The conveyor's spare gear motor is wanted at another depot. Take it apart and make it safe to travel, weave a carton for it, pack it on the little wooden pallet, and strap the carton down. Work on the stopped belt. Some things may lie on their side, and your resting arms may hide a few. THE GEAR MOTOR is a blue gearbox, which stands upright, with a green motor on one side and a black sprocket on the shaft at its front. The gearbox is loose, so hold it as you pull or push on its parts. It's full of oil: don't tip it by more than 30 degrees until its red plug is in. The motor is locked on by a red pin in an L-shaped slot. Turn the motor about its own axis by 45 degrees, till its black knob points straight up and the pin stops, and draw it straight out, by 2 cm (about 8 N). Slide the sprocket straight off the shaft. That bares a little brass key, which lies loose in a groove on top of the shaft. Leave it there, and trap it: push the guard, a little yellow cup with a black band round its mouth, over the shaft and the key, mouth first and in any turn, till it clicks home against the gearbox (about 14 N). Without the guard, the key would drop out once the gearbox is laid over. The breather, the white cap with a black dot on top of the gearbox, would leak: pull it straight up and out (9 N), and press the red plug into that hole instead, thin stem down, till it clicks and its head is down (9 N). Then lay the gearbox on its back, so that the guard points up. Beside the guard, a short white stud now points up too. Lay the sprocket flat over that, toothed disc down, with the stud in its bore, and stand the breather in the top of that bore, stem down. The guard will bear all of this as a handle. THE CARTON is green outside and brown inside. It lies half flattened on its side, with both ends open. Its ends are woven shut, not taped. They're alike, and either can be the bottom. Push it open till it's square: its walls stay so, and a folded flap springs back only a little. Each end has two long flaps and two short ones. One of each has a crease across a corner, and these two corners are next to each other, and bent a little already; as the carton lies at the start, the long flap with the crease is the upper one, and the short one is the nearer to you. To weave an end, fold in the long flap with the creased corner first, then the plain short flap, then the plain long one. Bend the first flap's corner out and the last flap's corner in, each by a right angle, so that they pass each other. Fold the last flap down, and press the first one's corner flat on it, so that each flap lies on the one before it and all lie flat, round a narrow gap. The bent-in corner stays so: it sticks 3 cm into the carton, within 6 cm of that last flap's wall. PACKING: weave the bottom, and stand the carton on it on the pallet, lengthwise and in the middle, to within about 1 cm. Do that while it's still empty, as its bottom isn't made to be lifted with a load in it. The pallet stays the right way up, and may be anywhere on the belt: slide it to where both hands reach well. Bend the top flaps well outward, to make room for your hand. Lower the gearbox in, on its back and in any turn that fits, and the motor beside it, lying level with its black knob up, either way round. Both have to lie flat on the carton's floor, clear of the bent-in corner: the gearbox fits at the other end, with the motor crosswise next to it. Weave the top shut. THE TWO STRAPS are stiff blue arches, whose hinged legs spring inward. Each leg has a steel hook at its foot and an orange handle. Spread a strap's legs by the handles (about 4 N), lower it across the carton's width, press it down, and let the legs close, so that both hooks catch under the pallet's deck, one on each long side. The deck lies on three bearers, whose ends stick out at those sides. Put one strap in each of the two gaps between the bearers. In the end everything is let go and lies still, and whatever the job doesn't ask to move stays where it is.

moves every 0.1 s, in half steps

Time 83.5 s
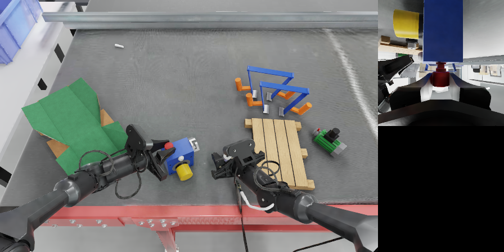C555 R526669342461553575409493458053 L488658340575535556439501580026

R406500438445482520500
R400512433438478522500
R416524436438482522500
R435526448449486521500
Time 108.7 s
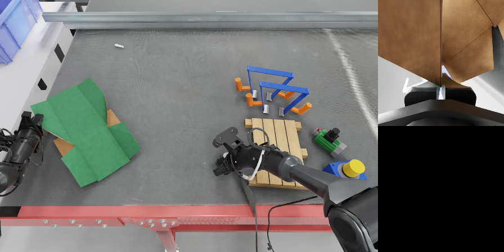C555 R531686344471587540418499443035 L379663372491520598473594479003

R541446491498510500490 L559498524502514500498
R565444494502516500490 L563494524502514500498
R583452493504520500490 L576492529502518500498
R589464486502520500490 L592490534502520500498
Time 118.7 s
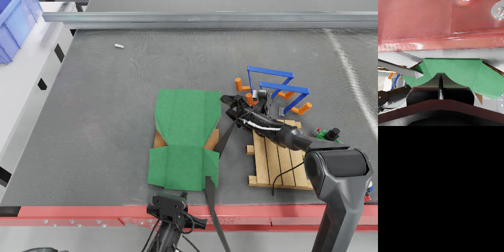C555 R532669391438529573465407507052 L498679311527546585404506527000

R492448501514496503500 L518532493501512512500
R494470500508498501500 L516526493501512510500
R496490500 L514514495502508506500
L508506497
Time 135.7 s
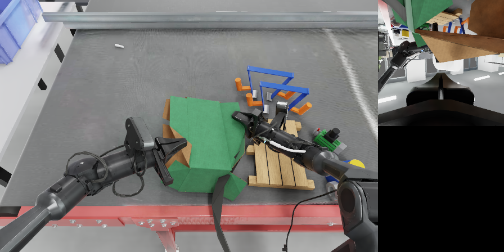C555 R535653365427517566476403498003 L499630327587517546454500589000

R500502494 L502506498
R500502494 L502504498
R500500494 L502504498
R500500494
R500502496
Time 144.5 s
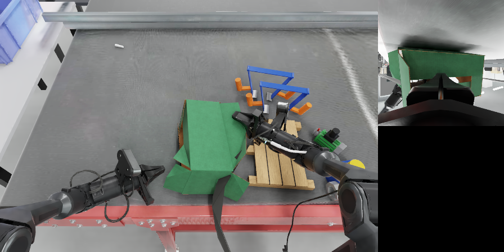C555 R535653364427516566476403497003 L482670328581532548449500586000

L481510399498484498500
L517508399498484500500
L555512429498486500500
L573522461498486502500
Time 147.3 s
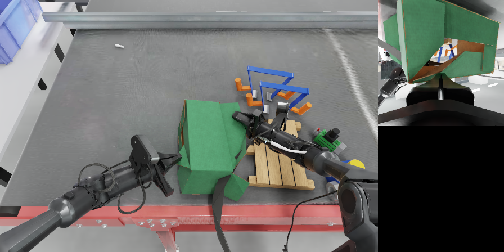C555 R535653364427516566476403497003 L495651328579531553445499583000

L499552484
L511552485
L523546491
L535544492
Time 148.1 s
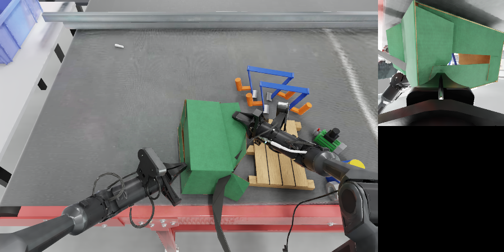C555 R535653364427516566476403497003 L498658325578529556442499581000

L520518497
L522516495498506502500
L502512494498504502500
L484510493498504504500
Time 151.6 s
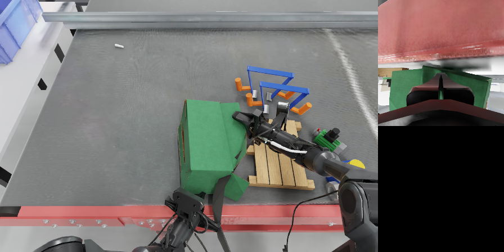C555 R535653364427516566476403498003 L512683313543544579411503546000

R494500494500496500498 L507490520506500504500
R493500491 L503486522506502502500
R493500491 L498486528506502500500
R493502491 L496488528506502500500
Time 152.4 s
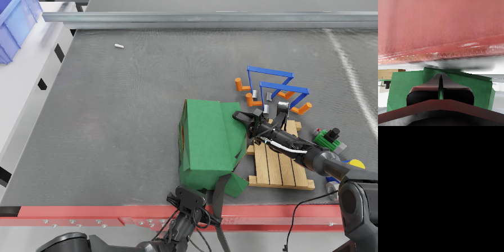C555 R535653364427516566476403498003 L513684316542544580411501546000

R500502500500500500498 L506498466502504502500
L504498470
L503498478502506502500
L503496486504508504500
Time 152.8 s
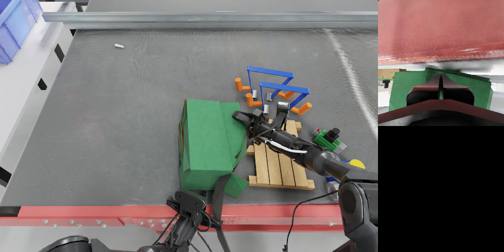C555 R535653364427516566476403498003 L513684314540544580410503544000

L503496488504508504500
L503496488504508504500
L503496488504508504500
L505496492502508504500
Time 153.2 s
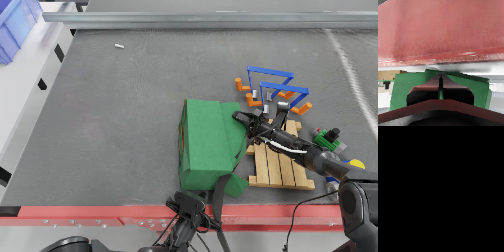C555 R535653364427516566476403498003 L512685313540544580410501544000

L506492494502506502500
L506492496
L504494498
hold
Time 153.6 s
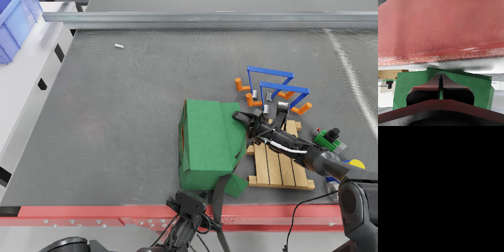C555 R535653364427516566476403498003 L513683313541543580411500546000

hold
hold
hold
hold
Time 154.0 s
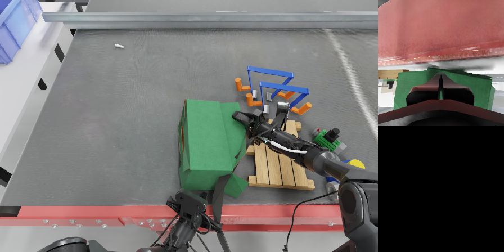C555 R535653364427516566476403498003 L513684313542544580411500546000

hold
hold
R498474504500508496498 L491492483
R493448510503518490498 L482484469
R495434510501532486498 L484488473
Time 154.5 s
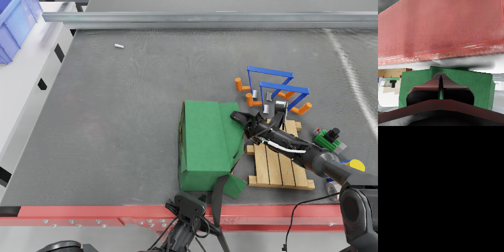C555 R533652364430521568470405499003 L512682309543544579412500548000

R507424511499544486498 L489494487
R517410509499556488498 L492498499
R522398507499562488498 L494500502
R519388511502548472498 L494500502
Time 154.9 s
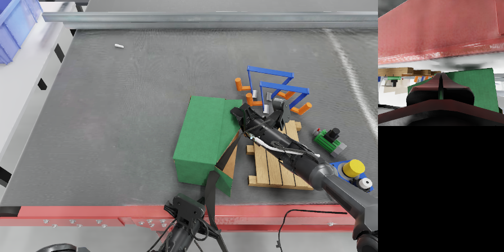C555 R534647363451533581458410512003 L512681308543544579412501548000

R515382515501530456498 L494500502
R513378517500514446498 L494500502
R509384513496504442498
R510394507494490437498
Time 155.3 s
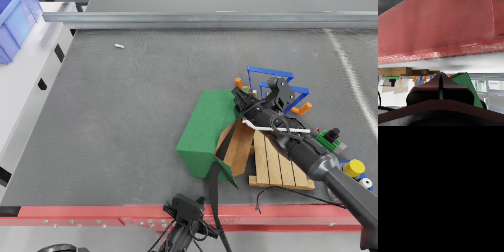C555 R537635365476552582432431525003 L511681308542544580411500547000

R514404507496480432498
R522416507497470424498
R526420508497468422498
R536422504499470428498
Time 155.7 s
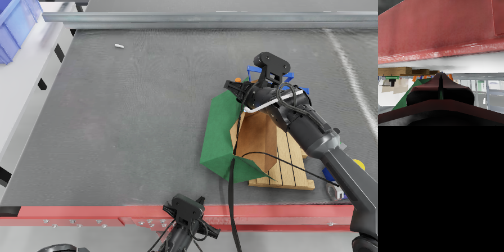C555 R539628366487567573407467514003 L511681308542544580411500546000

R544426503500472436498
R570438501505482454498 L527490514493518508540
R588446500508490470498 L554478530487536513540
R610456499511498487498 L574470537483552521537
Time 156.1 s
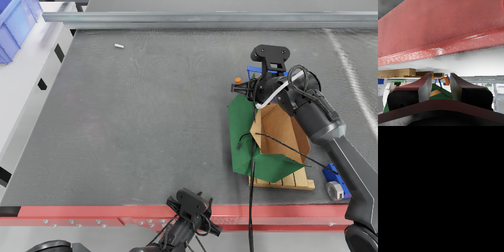C555 R548626365494574567400491502003 L515680311547549573416500555035

R619456494512502495498 L580464535482558523518
R621458490514502499498 L576464531482564525506
R617456494516502499498 L572462531482566523500
R615454493518500499498 L569476523484568523500
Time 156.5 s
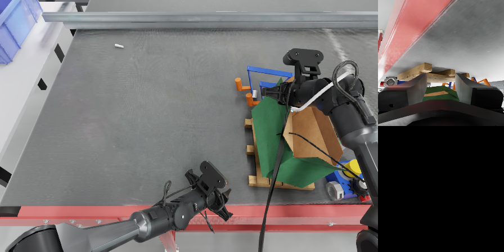C555 R567627363495576565400492502003 L527674318561561551439496579045

R613454493516500499498 L563496516482566525500
R586454496516500499498 L557506514482566527500
R560456498516502499498 L555506514482566525500
R530458498514502501498 L555500514487570521500
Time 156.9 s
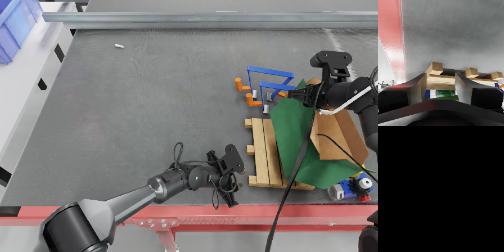C555 R580628362495575565400492501003 L537676323565571527467495594045

R516456499514502501498 L555498512489570519500
R508452501516502501498 L542500503489560515500
R506452500514504501498 L530500496487548511500
R506454500514504501498 L513490487488530505500
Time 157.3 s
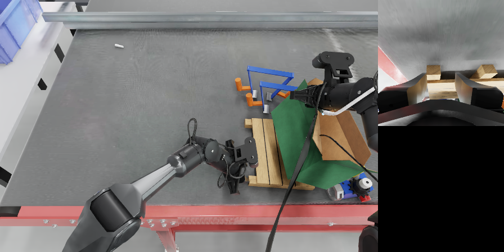C555 R581628362494575566400492500003 L545681329561579503502495600045

R506452500514504501498 L503478480488516501500
R506458502514504501498 L497468478488508497500
R504468502510504503498 L499462480490506495500
R502482504506502502498 L499462480490504493500
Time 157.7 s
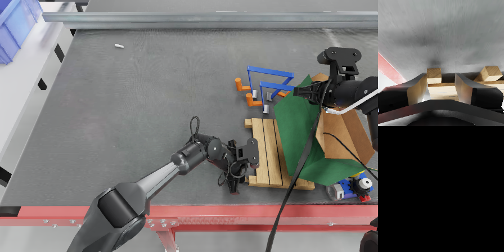C555 R582623362495572569400492501003 L545682329560580501505495600045

R502492504 L499464480490504493500
L499466482490504493500
L499470486492502495500
L501478492
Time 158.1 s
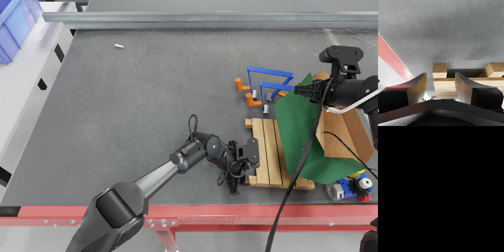C555 R582622362495571570400491502003 L545679326561579496508499600045

L502486496
L502494498
hold
hold
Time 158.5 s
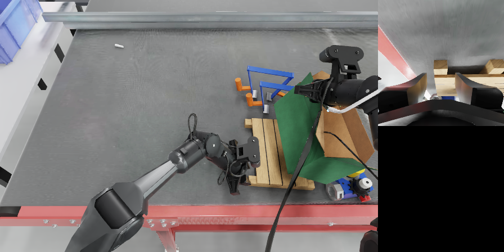C555 R582622362495571570400491502003 L545678326561579496508500600045

hold
L508510501
L514520499
L524534500
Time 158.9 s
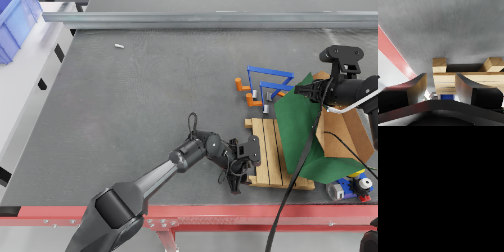C555 R582622362495571570400491502003 L546677326562578496507499600045

L530552498500502500500
L530552496
L526542496
L520528497
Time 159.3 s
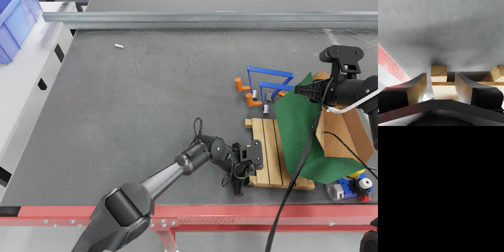C555 R582622362495571570400491502003 L549683326562579495507501600045

L516520497
L512516497502502500489
L510514497502502500489
L508512497502502500493
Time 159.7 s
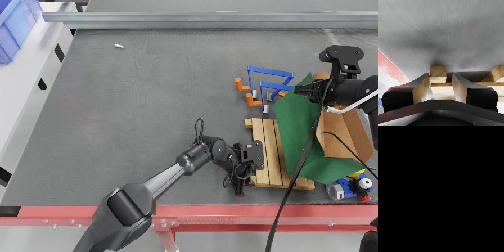C555 R582622362495571570400491502003 L550684327562578495507500600037

L508512497
L508514495
L506512496
L504506498502500500463
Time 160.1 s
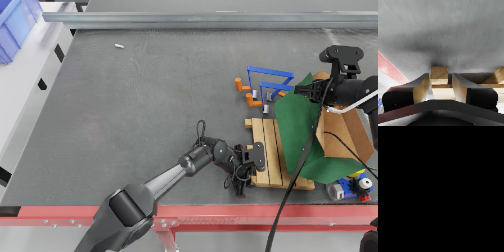C555 R582622362495571570400491502003 L551685326562578495508500600031

L502504500500500500463
L500502502500500500475
L500502502500500502475
L500504502500500502475
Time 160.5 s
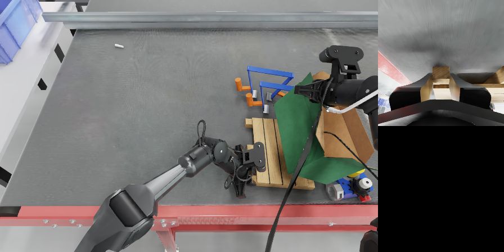C555 R582622362495571570400491501003 L551685326562578495508500600026

L498502502
hold
L476502502500498500490
L455502507500494500490
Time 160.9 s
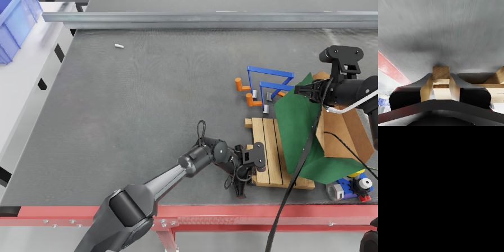C555 R582622362495571570400491501003 L551685326562578496507500600026

L422508505500494502490
L398514501500496504490
L380518502498494504490
L374520502498494504490
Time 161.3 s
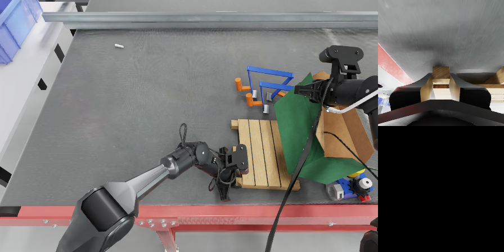C555 R582622362495571570400491501003 L540685324563578497505500600026

R470500506 L372524496498494504490
R439500510 L374526490498494506490
R417500515 L375528480496494506490
R413500516 L377530474494496506490
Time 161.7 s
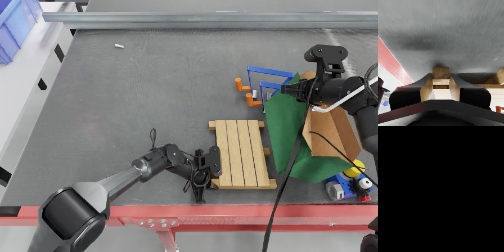C555 R572622363494571570400491500003 L519685322563578500499500600026

R415500518 L378530468496498506490
R414500520 L380526464496498506490
R414500520502504500498 L388524461496500506490
R417498519 L400520459496500504490
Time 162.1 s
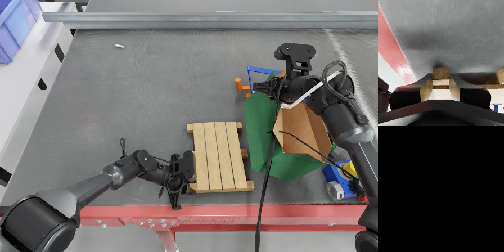C555 R556623366493572569401490501003 L502685319562578503495500600026

R419498519 L424518465
R419496517 L442514470496504502490
R439498512502504496498 L463510480498506502490
R459498509500504494498 L475506484498506502490
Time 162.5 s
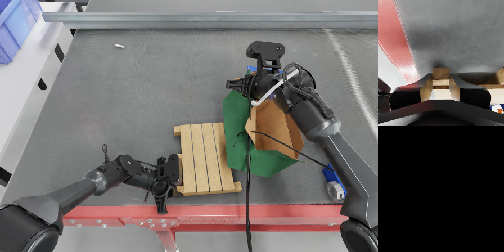C555 R542624368491571570401488500003 L494685317562579505492499600026

R486496505500504494498 L485506487498508502490
R502492502503506492498 L489508487498508500490
R510492501503504492498 L491508487498508500490
R514492501503504492498 L493508488498508500490
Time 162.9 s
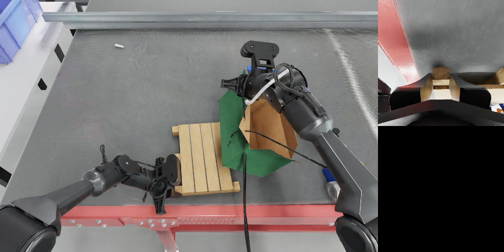C555 R539625369492572569401488501003 L493685317562579506492499600026

R512492499503504492498 L495508488498508500490
R512492499503504492498 L495508488498508500490
R510492499502504494498 L495508488496508500490
R508494501 L497506488496506500490
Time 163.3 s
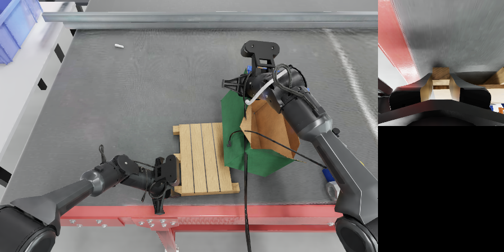C555 R540624369494571570400490502003 L492685317562578505494498600026

R504496500 L499506490
L501506490
L501506492
L501506492
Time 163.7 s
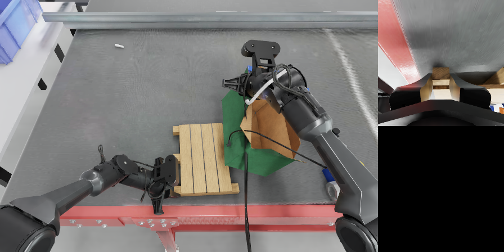C555 R541624369495571570400491502003 L492685316562578505495498600026

L503504492
L502504494
L500504496
L500504496
L500504498
L500504498
L500504498
L500504498
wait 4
L500502498498500502521
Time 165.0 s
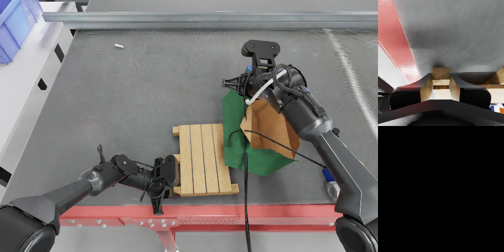C555 R541624369495571570400491502003 L492685316562578504495499600027

L500502498498500502521
L500502498498500502517
L502496502
L502492504
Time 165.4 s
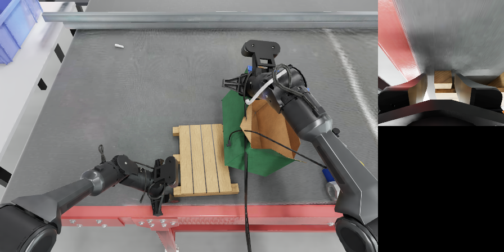C555 R541624369495571570400491502003 L491687315561579502496500600044

L502492504
L502494504
L504494504
L504494504
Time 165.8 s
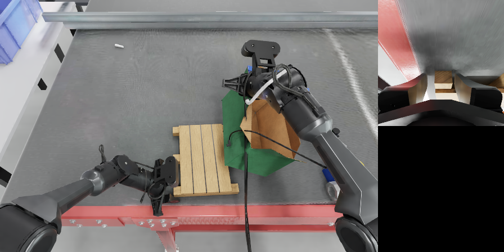C555 R541624369495571570400491502003 L492687315561579502495501600044

L484474505504498498500
L463454508
R478504493500498500498 L444440530506486496500
R455508487498496500498 L432438554506472498500
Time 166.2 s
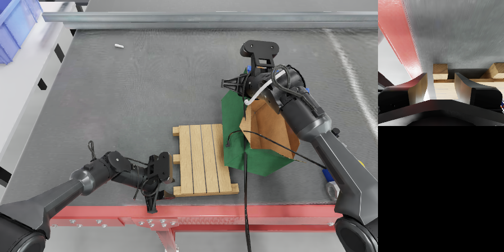C555 R539624368495571570400491501003 L487680317562578506492499600044

R437512482498494500498 L432436592510450497500
R431518479496494500498 L432432620512434495500
R431520481 L429430638514424493500
R433518482498496498498 L424426647518418493500
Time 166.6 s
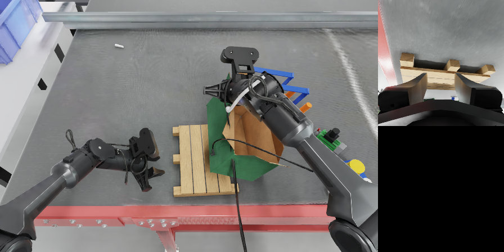C555 R527625365492571570400491498003 L477670334558576528461496592044

R435518482498496498498 L427422632520422495496
R435516482 L428418614520426495500
R439518482498496498498 L436414588520434495500
R443518482 L439410570522438493500
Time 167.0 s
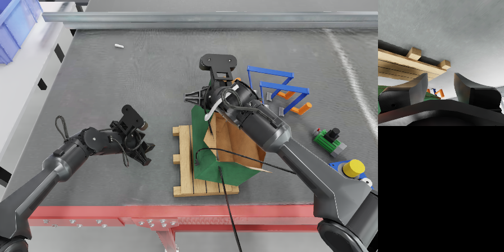C555 R516627361489571569401490495003 L469662347546575548433494574042

R463526490 L446406563526442494500
R480532495 L452400559528444494500
R482534499 L456402557528446494500
R472536500 L456404553528448494500
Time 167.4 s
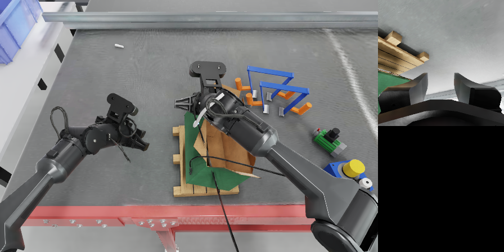C555 R511631360489572569401490495003 L462653352530574561414493551042

R460536501 L457406549528450494500
R456536499 L459408545526452494500
R460540501 L459410543524452496500
R462542504 L459410541524454498500
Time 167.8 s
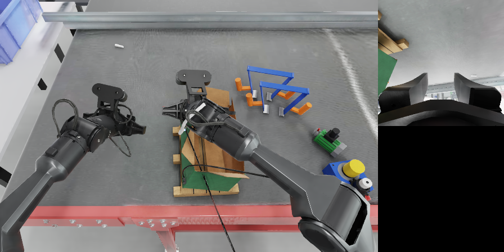C555 R502637359489572569401490494003 L454644356508571570402493518042

R468544506498502498498 L457414541524456500500
R472546506 L457420541522456501500
R482540505 L471442538520474505500
R490532503 L488458531520490505500
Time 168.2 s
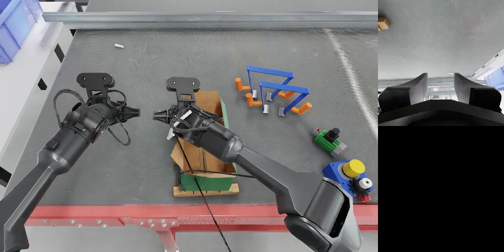C555 R496643359488572568401488495003 L448636358492570571400495493042

R498524504500500494498 L498468528520502507500
R502520504500500494498 L502470528520506507500
R506516502500500494498 L502470528517508509500
R508514503500500494498 L502472528517510509500
